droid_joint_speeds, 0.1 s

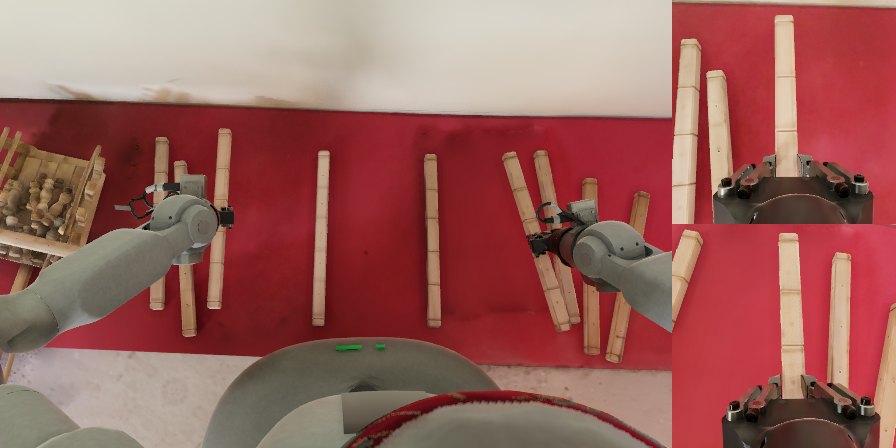R joints -17 31 -60 83 86 -26 17, 429 -345 70, 33 7 -94, 23 -97 1, 20. L joints 24 -39 49 -82 -99 23 -36, 464 290 73, 35 1 -94, 2 -100 -1, 22. Camera 114 47 1247, 27 1 -96, 2 -100 0

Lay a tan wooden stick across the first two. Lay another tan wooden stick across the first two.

[0.16, 0.17, -0.11, -0.09, -0.40, -0.16, -0.38, 1.00, -0.05, 0.02, 0.18, -0.18, 0.45, 0.17, 0.30, 1.00]
